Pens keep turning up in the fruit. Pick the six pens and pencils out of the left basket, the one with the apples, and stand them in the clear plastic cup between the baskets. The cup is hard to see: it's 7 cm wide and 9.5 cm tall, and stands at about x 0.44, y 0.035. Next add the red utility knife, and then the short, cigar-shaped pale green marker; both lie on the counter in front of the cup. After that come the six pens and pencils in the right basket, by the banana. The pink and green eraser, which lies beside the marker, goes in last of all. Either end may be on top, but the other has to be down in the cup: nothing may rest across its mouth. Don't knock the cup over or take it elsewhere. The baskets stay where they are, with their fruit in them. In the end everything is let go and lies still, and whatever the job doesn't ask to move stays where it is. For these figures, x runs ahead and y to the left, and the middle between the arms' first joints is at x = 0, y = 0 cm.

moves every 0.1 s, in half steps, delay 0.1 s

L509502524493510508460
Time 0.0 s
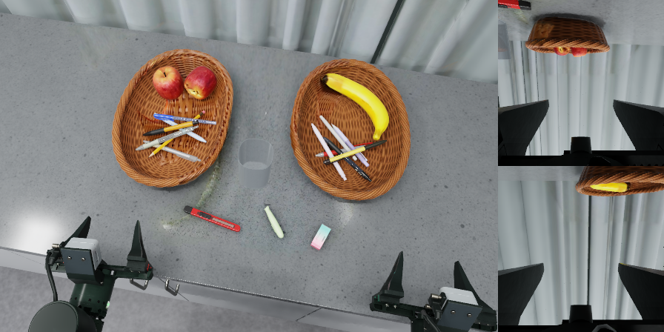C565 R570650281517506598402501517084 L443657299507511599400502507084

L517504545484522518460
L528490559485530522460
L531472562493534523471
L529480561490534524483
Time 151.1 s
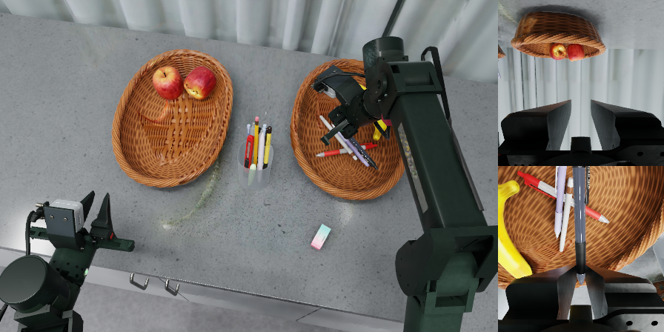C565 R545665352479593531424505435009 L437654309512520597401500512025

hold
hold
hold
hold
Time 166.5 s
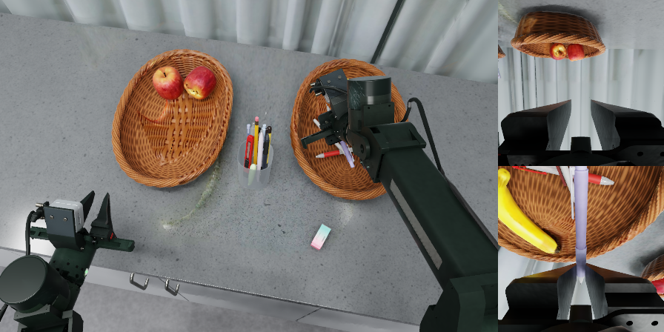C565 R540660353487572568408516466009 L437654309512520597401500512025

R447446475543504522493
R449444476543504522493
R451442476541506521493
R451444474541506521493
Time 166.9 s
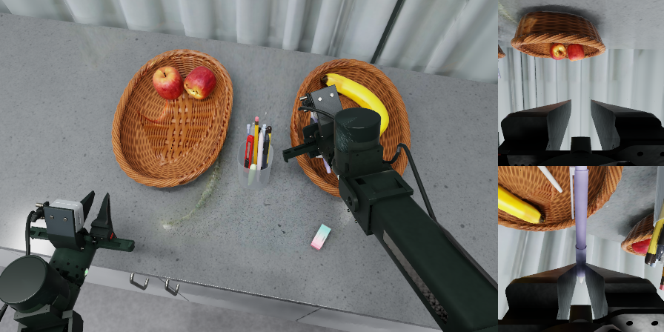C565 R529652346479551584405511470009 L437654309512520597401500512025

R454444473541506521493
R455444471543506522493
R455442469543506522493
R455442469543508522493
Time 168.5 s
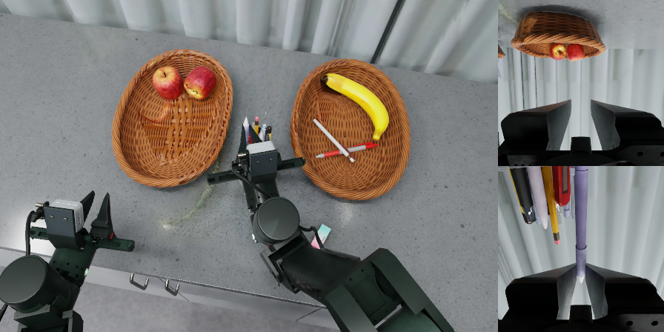C565 R498647338478483596403495476009 L437654309512520597401500512025

R503542497
R504526499
R504524499
R503524499
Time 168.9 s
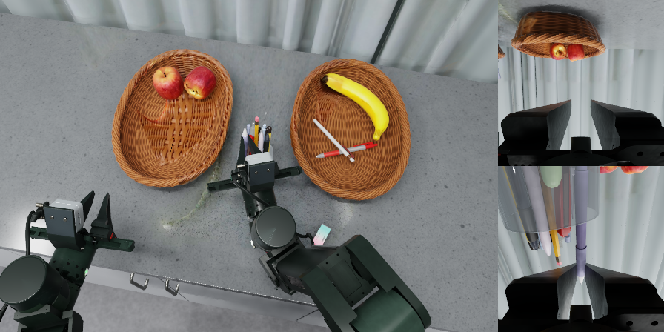C565 R498653337477482596403494476009 L437654309512520597401500512025

R502526501
R502522501
R503520499
R503520499
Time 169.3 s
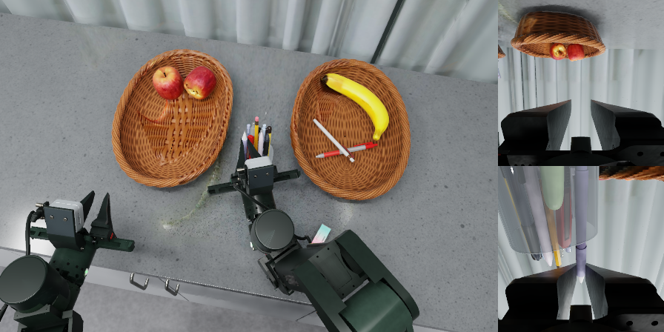C565 R497658337478482596403494476009 L437654309512520597401500512025

R504520499
R504520499
R504514499
R504508501
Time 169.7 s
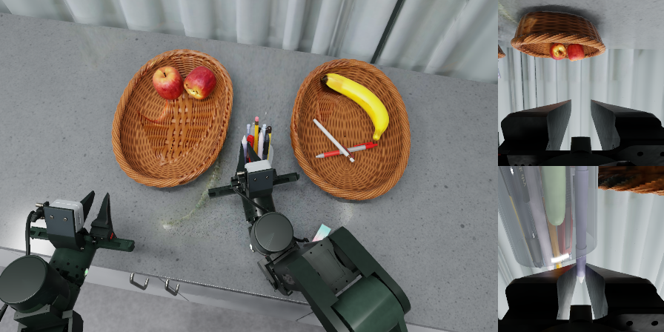C565 R497660337478482596403494476009 L437654309512520597401500512025

R504504501
R504506501
R504508499
R504508499
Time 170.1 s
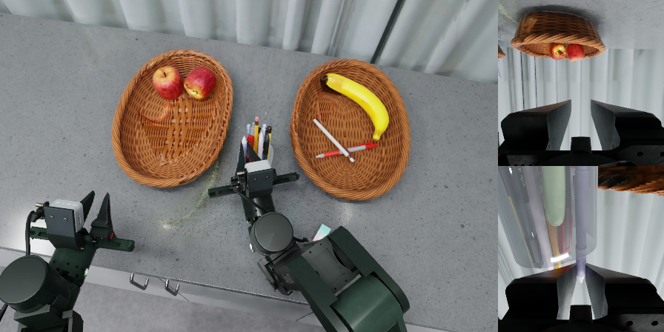C565 R497660337478482596403494476009 L437654309512520597401500512025

R503506499
hold
hold
hold
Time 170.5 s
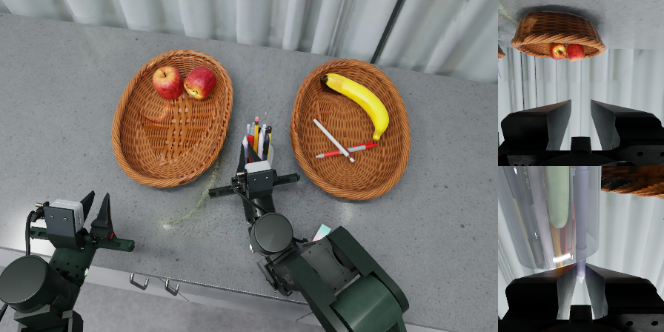C565 R498660337479482596403495477009 L437654309512520597401500512025

hold
R500502500500502500521
R500500500500500500521
R502498501500500500515
R499498502
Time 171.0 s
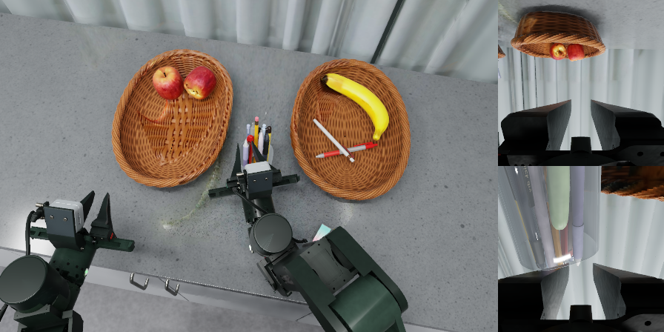C565 R498661337479483596403495478028 L437654309512520597401500512025

hold
hold
hold
R509480471497500503500
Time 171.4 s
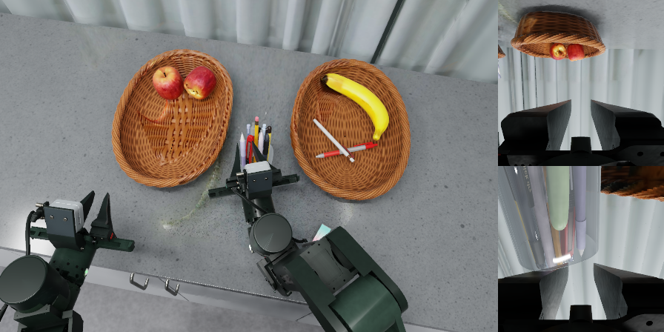C565 R498661337479483596403495478028 L437654309512520597401500512025

R516462442491498508500
R524462449481498519500
R527480469471498525500
R535502490464500527500
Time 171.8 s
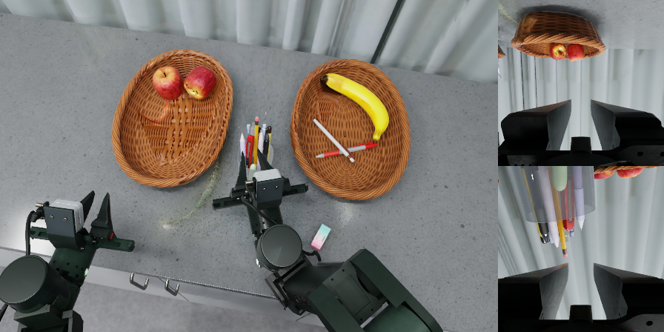C565 R501654329478488597403487477028 L437654309512520597401500512025

R539510502464502528500
R539516510463502530500
R534516511465502531500
R532516512465504531500
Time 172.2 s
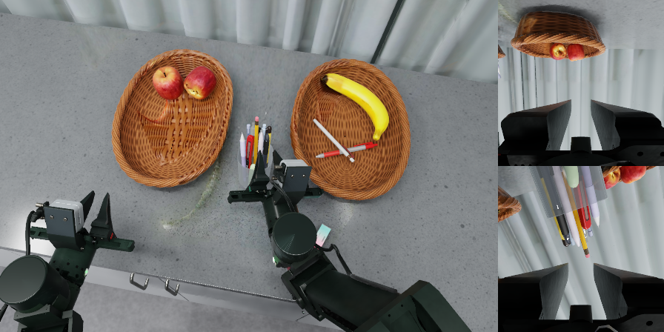C565 R509654330481506598407467484028 L437654309512520597401500512025

R530512512465506531500
R530512512467510532500
R531512510467510532500
R532512510467512532500
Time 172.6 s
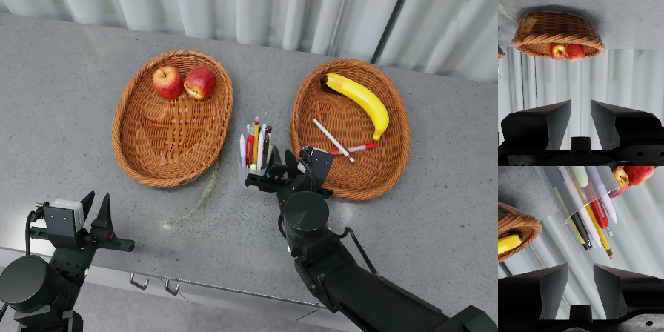C565 R515656332484523596415448498028 L437654309512520597401500512025

R532508512468514530500
R531508510470516530500
R531510510470516530500
R531510510470518530500
